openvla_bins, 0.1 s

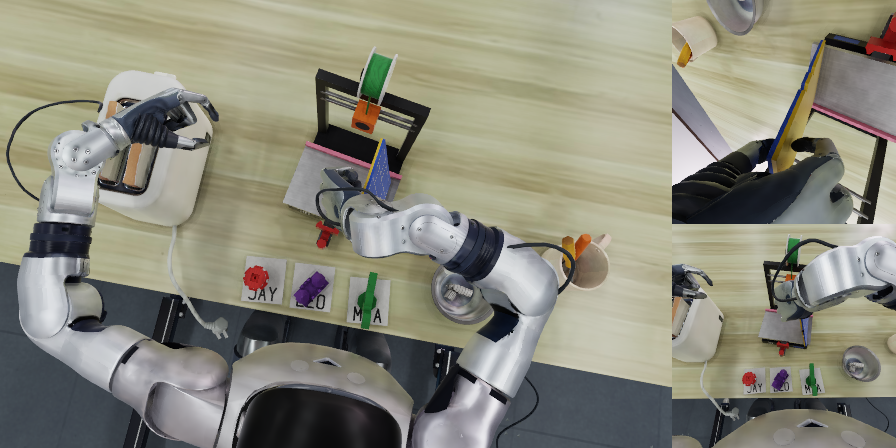R 44 -35 614, 57 -13 81, -81 -20 55, 12, tips -6 83 131, -3 109 130, -11 81 86, -26 81 86, -39 85 77. L -179 -130 602, 84 32 45, 27 -95 18, 31, tips 2 75 134, 1 120 134, 12 82 88, 27 82 88, 40 86 80. Camera 819, 2 -17 -98

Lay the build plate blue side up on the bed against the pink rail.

128 128 128 128 128 128 34 128 128 128 128 128 128 128 128 128 128 128 128 128 128 128 128 128 128 128 128 128 93 128 128 128 128 128 128 128 128 128 128 128 128 128 128 128
